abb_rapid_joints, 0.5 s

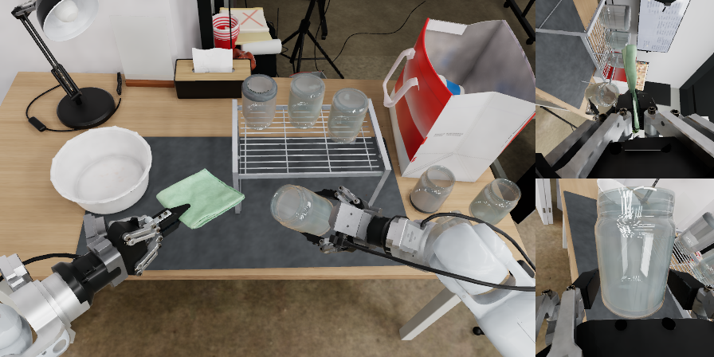R joints -21 31 -5 113 29 -28 -38, 541 -108 202, 55 66 -50, 82 -34 46, 75. L joints 76 41 -24 -132 156 11 32, 477 102 326, 70 -70 -15, 23 1 97, 6. Camera 153 14 857, 58 -6 -81, -5 -100 4
T_ROB_R: MoveAbsJ [-21.2,30.7,-5.2,113.3,29.1,-27.5,-38.0], vmax, fine, tool0;
T_ROB_R: g_MoveTo 75.1;
T_ROB_L: MoveAbsJ [75.5,40.6,-24.3,-131.9,156.4,10.8,32.0], vmax, fine, tool0;
T_ROB_L: g_MoveTo 6.2;

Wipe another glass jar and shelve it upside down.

T_ROB_R: MoveAbsJ [3.0,41.6,-19.1,108.6,13.3,-31.7,-57.9], vmax, fine, tool0;
T_ROB_R: g_MoveTo 34.7;
T_ROB_L: g_MoveTo 0.0;
